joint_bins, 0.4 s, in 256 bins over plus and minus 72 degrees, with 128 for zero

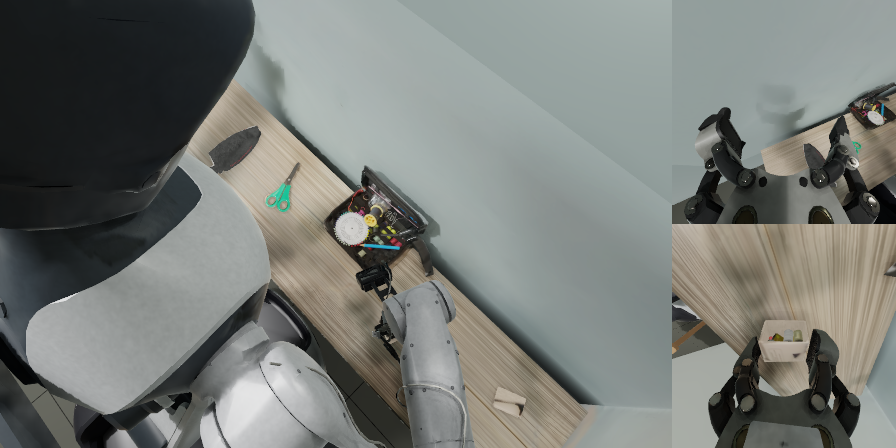R joints -69 -22 41 -123 -44 -20 73, 246 -264 47, 2 6 -100, 95 -32 0, 68. L joints 96 -72 -149 -118 14 -50 -70, 353 448 356, 90 -37 -25, -38 -92 -1, 121. Camera 66 -265 994, 24 25 -94, 72 -69 0

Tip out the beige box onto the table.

134 117 123 131 124 125 144 119 128 128 128 128 128 128 128 255
